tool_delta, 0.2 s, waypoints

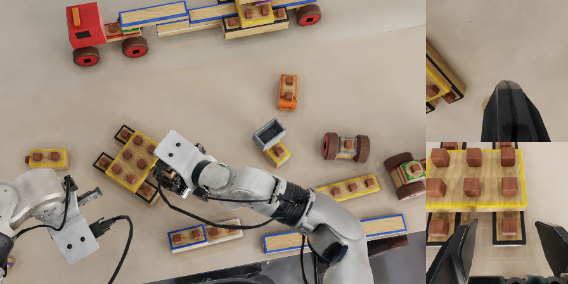R -80 886 255, -59 70 39, 55 0 84, 55. L -229 817 151, -4 100 0, -87 -4 -49, 0. Camera 929, 0 95 32, 100 0 0

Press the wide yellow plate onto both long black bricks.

R495503510499500500497 L500499500500500499500
